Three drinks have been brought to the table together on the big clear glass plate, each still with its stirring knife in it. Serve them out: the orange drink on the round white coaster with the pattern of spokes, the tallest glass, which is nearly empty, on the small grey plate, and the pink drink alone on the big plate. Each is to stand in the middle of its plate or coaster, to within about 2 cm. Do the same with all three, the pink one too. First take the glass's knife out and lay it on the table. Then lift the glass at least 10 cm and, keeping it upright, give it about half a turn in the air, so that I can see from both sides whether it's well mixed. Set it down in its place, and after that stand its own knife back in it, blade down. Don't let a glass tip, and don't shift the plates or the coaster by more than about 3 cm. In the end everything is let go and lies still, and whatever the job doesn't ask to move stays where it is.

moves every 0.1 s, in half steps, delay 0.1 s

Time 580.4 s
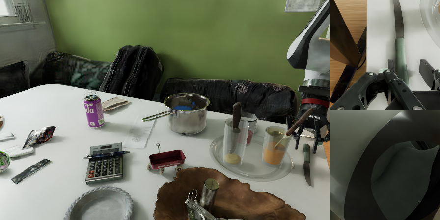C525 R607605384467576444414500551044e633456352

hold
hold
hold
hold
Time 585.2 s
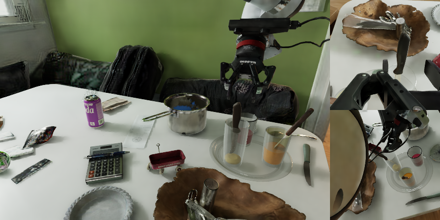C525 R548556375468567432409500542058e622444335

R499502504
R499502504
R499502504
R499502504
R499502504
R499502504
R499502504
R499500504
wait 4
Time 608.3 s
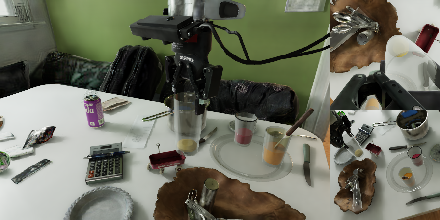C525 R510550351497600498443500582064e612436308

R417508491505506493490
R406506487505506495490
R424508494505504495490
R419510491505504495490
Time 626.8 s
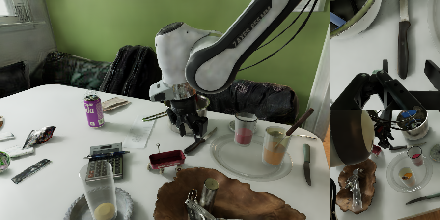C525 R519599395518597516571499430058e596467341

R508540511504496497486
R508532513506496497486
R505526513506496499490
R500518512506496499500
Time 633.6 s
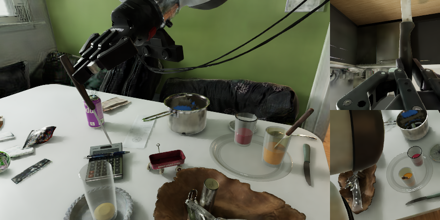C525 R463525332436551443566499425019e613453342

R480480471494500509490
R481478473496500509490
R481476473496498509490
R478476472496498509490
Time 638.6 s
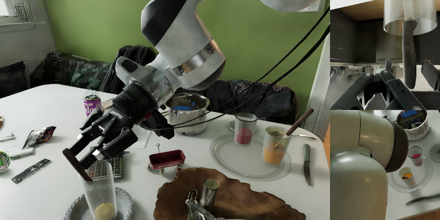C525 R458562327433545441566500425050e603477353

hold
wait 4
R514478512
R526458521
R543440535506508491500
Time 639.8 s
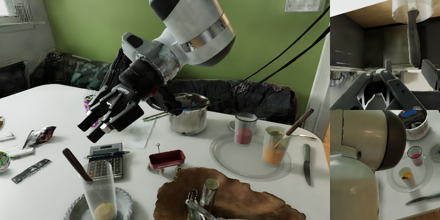C525 R464550336432554450559499419050e609463347

R613458538527528458508
R600478532522524465506
R600488536520524466500
R603494538518524464500
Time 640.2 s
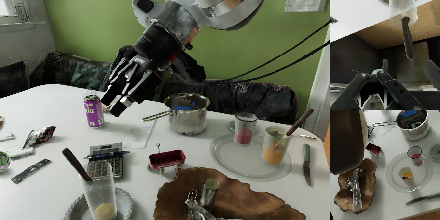C525 R475542342437569466547500412058e614446333

R587502528514520469500
R592500525514520467500
R598500522511522463500
R587504516508518468500
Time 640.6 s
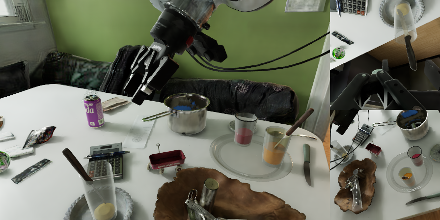C525 R486540349444581479536501407058e618438321

R593504517508518466500
R597508520507520464500
R586512514506518466500
R590514515504520465500
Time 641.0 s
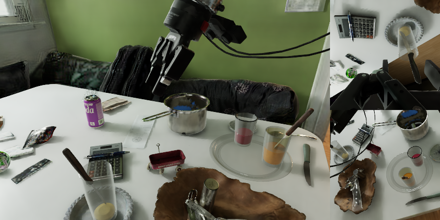C525 R497539354456589490525502403058e621434312

R597518516503522463500
R584520513502518467500
R588520514502518465500
R594522515499520464500
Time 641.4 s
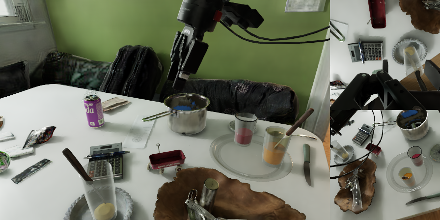C525 R508538359469595497514502401058e624432308

R581524509498516468500
R586524512498518466500
R590526513497520462500
R577526508496518466500
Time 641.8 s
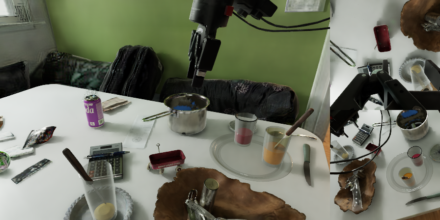C525 R520539363485599501503502400058e625431306

R578526512494518467500
R582526513493520463500
R571524509492516467500
R573526511492518467500
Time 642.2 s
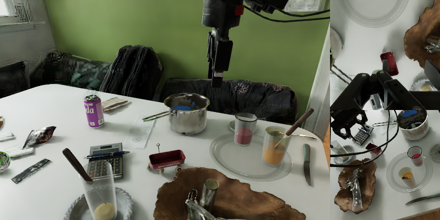C525 R532541367501600503491503400058e626431306

R576532512489520463500
R563532508488516468500
R565538510486518468500
R569542511483520465500
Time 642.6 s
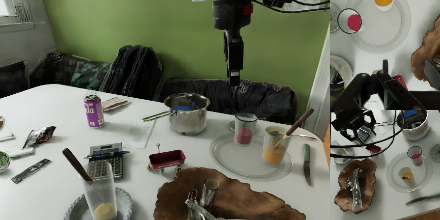C525 R543542370516599501481504402058e625431308

R559542509482516469500
R561544511480518469500
R567546510479520465500
R556542506480516471500
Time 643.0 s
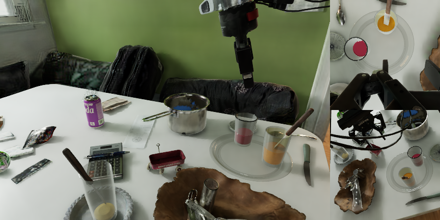C525 R555545373531595494469504405058e624433313

R560548505478518470500
R566550504478520468500
R555546500478516472500
R555550498476516472500
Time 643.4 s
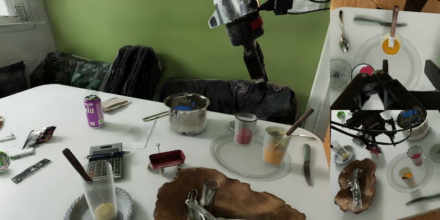C525 R565548376543589485459504409058e622436320

R552552494476516472500
R549550493477516474500
R541550490477514476500
R532546486478512480500
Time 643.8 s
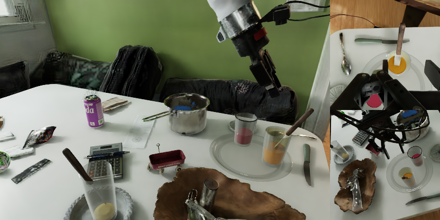C525 R574553377551582475451504413058e620439326

R523542483479508484500
R517536483481506485500
R511530484484504489500
R509528482484502493500
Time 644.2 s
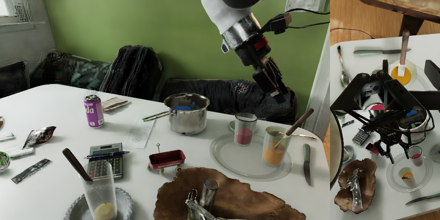C525 R578557376555577468446504416058e619442330

R506528480485500495500
R508528478485500495500
R510530478487500494500
R508528478487498494500
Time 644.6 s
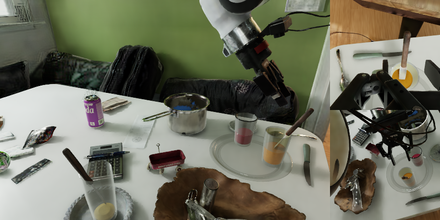C525 R579558376556576467445504417058e618443332

R506526478487498496500
R504522479487498496500
R504520479487498496500
R504518479487496498500
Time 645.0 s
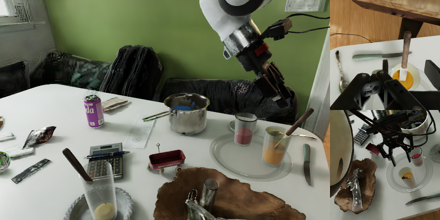C525 R580559376556576466444504417058e618444332

R502518479487496498500
R501518482487496498500
R499514486490496500500
R496506491492498501500
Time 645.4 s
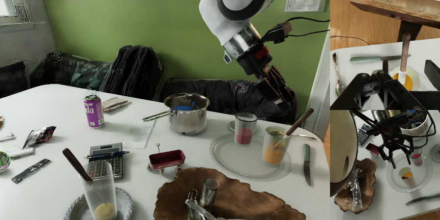C525 R581561374558573464445502417058e618445334

R495498497
R494492501
R494492503
R496494501
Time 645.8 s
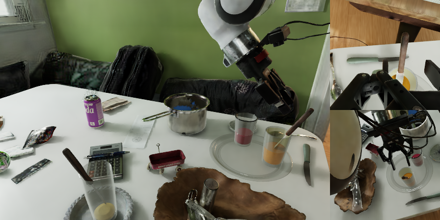C525 R580562373558573463446500416058e617445334

hold
hold
hold
hold
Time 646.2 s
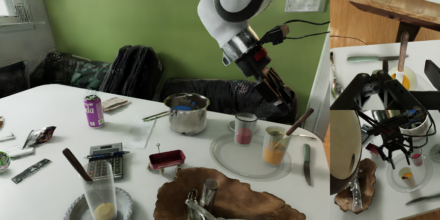C525 R580561373557573463446500416058e617445334

hold
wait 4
R511512494502494500500
R520524486502490500500
R528532485502490500500
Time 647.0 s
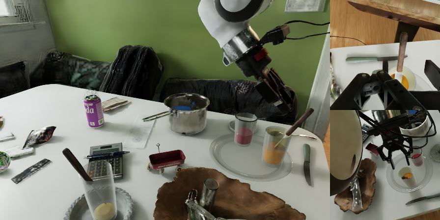C525 R580562372558572462446499416058e617445334

R528534489504490501500
R528530495506490501500
R523520504507492503500
R522516506509492502486
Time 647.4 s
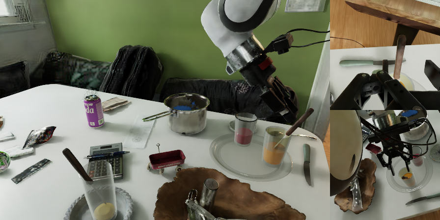C525 R583567369558572461447497415058e618445334

R522512508509492502486
R522514508508492500490
R518510511508492500500
R518512511508492500500
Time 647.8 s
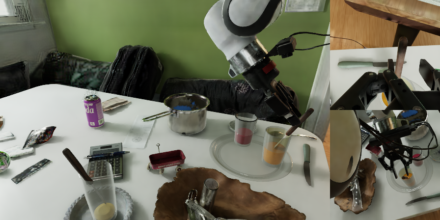C525 R584568368558572462448497415044e618445334

R518512511508494500500
R519512513508494500500
R517510513508494500500
R515508513509494502500
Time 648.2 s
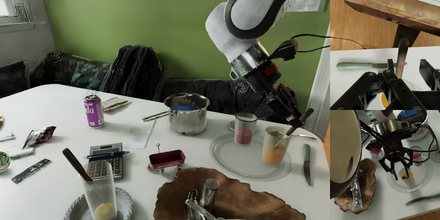C525 R585569367558572462448497415044e618445334

R513506514509494502500
R511504516508494500460
R511502516508494500460
R509502517508494500460
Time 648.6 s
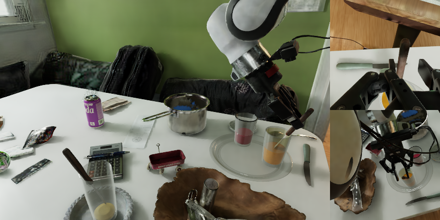C525 R586570367558572462448497415030e618445334

R508500513506494501470
R507500507504496501481
R505500503504498499488
R502500502502498500488
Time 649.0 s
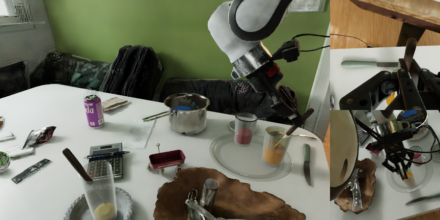C525 R587570369559573466450500413012e619444333

R500500502500500500488
hold
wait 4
R496500499
R496500499
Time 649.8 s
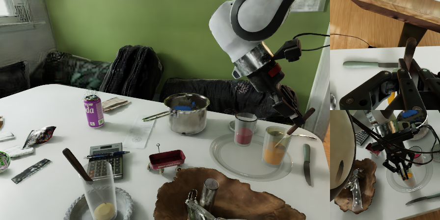C525 R587570369559574466450500413012e619443332

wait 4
R503472495
R511442492
R520400486
R527366481
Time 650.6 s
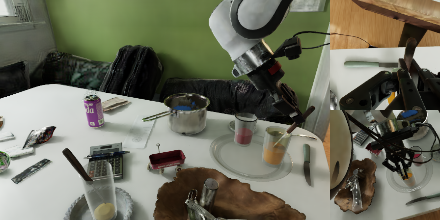C525 R588566369559574466451500413012e620441329

R530350474500506500490
R531346470500510502490
R514368469506524509490
R496390470509536517490
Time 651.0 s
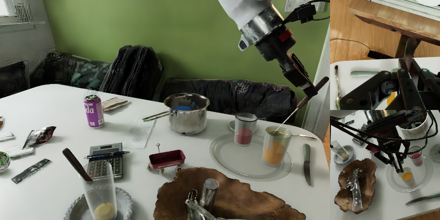C525 R589547368558574466448500414012e624436320

R472422479514546520490
R453446487516550517490
R435478498517554517490
R421502511519554517490
